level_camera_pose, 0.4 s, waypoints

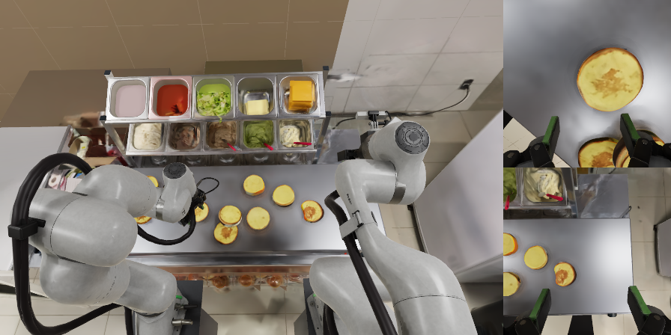R 315 794 537, 1 89 46, 100 -3 3, 85. L -249 1123 493, 0 100 0, 55 0 84, 70. Camera 1189, -2 84 54, 100 2 0
R579698384501589546600497503085 L438781373500600500555500584070

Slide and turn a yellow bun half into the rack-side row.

L468781364500600498593501536070
